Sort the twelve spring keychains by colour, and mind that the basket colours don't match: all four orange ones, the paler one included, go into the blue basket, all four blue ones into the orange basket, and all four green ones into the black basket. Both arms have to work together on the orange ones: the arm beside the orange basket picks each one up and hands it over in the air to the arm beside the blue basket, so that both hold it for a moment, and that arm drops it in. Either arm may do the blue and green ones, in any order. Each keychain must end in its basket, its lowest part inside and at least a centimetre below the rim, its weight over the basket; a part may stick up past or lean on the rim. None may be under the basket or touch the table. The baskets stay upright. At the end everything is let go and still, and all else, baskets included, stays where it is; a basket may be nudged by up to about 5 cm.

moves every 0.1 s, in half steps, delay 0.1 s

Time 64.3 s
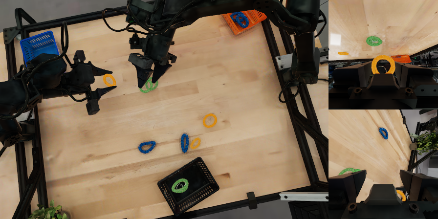C582 R488654291470562427456424453066 L456658298577558525474492596040

R549516475527474504500 L434502518498514534490
R548516479527474504500 L435502519498514534490
R546520478526474503500 L434500518499516533490
R546518478526472503500 L435500519499516533490
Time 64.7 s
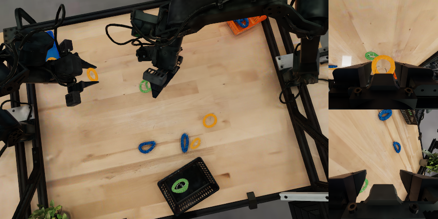C582 R497656286481574435469433432066 L443658302564575517487489599040

R546516478527472504500 L434502518498516534490
R546516478527474504500 L432502520498514534490
R546516478527474504500 L432502520501516534490
R546516478526474503500 L432500520501516534490
